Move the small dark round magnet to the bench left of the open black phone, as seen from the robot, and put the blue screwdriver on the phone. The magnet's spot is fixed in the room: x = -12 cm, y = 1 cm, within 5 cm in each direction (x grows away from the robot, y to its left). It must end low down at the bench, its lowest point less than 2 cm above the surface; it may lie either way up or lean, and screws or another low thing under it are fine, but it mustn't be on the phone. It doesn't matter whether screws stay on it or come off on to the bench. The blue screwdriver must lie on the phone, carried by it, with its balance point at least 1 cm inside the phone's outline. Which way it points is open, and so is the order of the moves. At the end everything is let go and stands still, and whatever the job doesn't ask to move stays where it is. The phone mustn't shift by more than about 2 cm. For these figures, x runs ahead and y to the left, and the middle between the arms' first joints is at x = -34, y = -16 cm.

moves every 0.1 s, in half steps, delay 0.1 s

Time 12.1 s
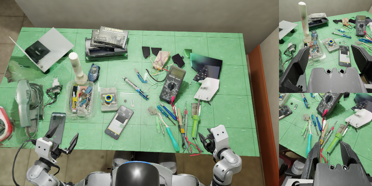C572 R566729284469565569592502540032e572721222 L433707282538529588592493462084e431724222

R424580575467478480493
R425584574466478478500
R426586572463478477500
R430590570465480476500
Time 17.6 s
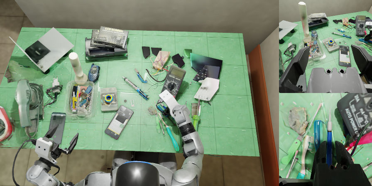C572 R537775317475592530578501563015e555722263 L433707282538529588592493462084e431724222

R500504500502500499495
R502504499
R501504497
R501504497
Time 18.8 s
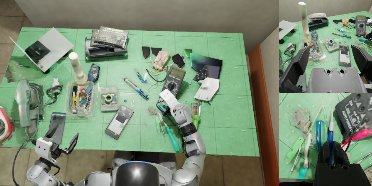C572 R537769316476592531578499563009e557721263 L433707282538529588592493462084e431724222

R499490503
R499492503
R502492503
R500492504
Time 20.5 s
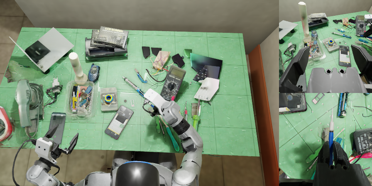C572 R517758314468591525560500580009e552717269 L433707282538529588592493462084e431724222

R400506473496456498500
R404508475498458497500
R400510476498458497500
R394510474498458497500
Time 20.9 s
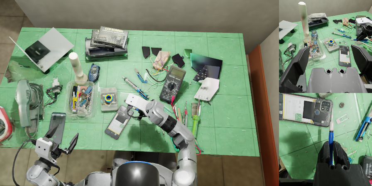C572 R499757310463592515537500593009e542714274 L433707282538529588592493462084e431724222

R395514476498464497500
R399518478499470498500
R428544484499484498500
R454564492501494497500
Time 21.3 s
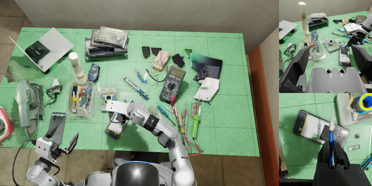C572 R479758305460592505515502599009e527711275 L433707282538529588592493462084e431724222

R482568501
R499564505
R501546502
R503538501
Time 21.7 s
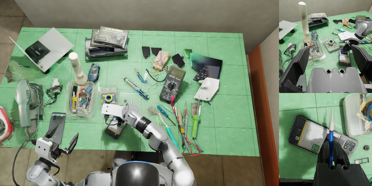C572 R474768304461592504514502599009e519711272 L433707282538529588592493462084e431724222

R499520498
R502514499
R498504497
R502504499
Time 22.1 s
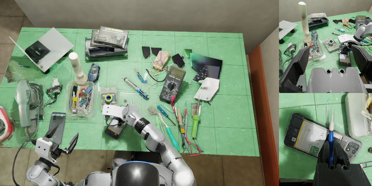C572 R475772304461592504515502599009e517711270 L433707282538529588592493462084e431724222

R495502496
R503506498
R499504498
R496500498
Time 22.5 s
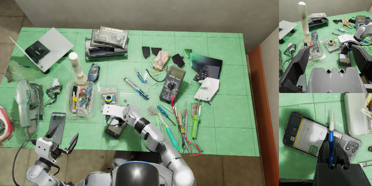C572 R475772305461592504515501599009e517711270 L433707282538529588592493462084e431724222

hold
hold
hold
hold
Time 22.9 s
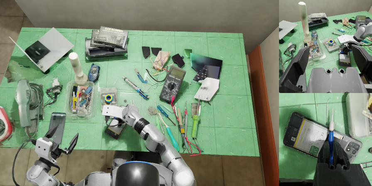C572 R475772304461592504514501599009e516711270 L433707282538529588592493462084e431724222

R502500499500500500527 L500500500500500500460
R502500499500500500527 L500500500500500500460
R499480498500500500517 L500500500500500500460
R503466501 L500500500500500500480
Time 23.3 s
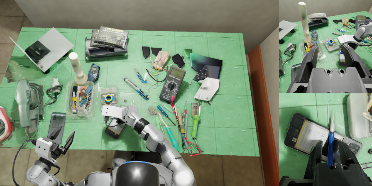C572 R474771304461592505513501599033e518712271 L433707282538529588592493462045e431724222

R519438493499504503500 L516516516495498503492e501500497
R536420486501508506500 L533532532490498503500e503508510
R572428476505516513500 L563554551482500506500
R590444463505522520500 L573568564476498507500
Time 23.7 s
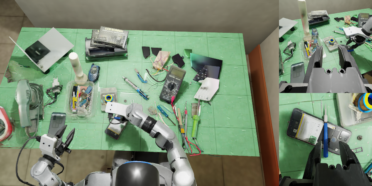C572 R481762305461592509518498598035e529714273 L436711285535533588593493465031e431724223

R607454465508528525500 L580580569467496510500
R609450473515530529500 L585586566460496512500
R607448476517532529500 L599584562457500509500
R609450480517536529500 L598584563457498509500
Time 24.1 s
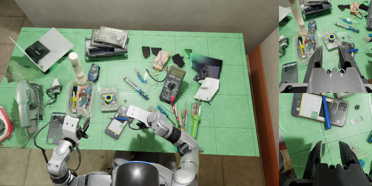C572 R502757298454587519536499593035e551722264 L448723298527550582596496471031e430724234

R614450484517536529500 L592588564456494508500
R619452485519536528500 L585588566456492508500e507458605
R623452488520534526500 L581590566455490510500e536480616
R621450489520530523500 L574594563454488513500
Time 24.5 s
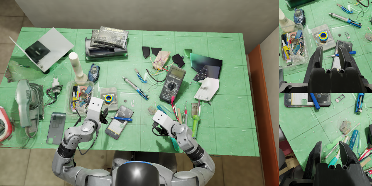C572 R524752293448578536557500582035e566726245 L464736312521569569597497474031e430718250

R608452494519524517500 L574598558457490514500
R595458495517518513500 L562594558462492518500
R558474500511510507500 L543592556472490519500
R532484502506506503500 L531594552477490516500
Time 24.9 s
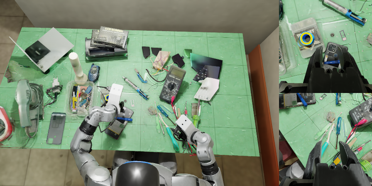C572 R541747291446569549568501573035e572724229 L478753321514586549598497479031e444720268

R512492500 L520576537490494511500
R508496498 L503556528500496507500
R507498496 L500522519506500503500
R507498496 L507498517507502500500
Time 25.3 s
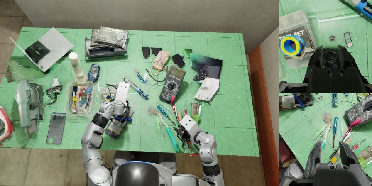C572 R543745292446567551569500572035e572723227 L481769325506591540599501483031e453720273

R507500496 L511484514506502499500
R502500496 L509482515506502499500
L511478514508502498500
L512478516508502498500
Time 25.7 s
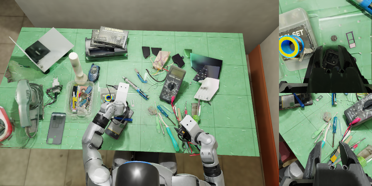C572 R543745291447567551569500572035e572723227 L480770325505591540599502483031e454720273

L510482513505502497500
L505488509
L502494503e506506499
hold
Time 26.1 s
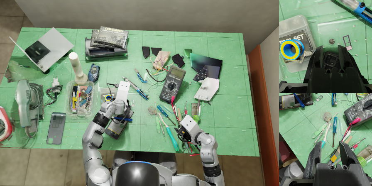C572 R543745291447567551569500572035e572723227 L482768327507590543598501483031e454720273

hold
hold
hold
hold
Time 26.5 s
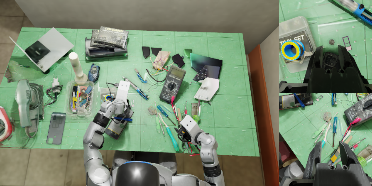C572 R543745291447567551569500572035e572723227 L482768327507590543598501482031e455720273

hold
hold
hold
hold
L503504501
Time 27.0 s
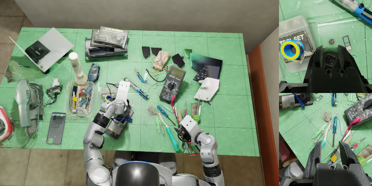C572 R543745291447567551569500572035e572723227 L482768327507590543598501482031e455720273

L504506502
L504510502
L502512503
L503510505
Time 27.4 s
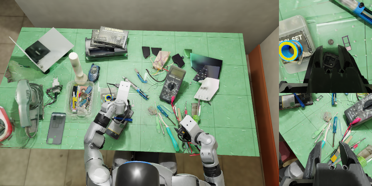C572 R543745291447567551569500572035e572723227 L482769327507590542598500482031e455721273

L502510503501500502500
L503506505
L503506505
L502506503
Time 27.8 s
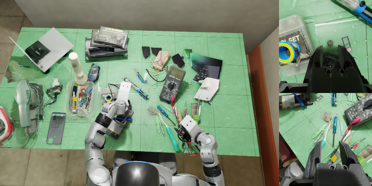C572 R543745291447567551569500572035e572723227 L483771327507590542598501482031e456721273

L500504504
L502506503
L502508503
L499510503
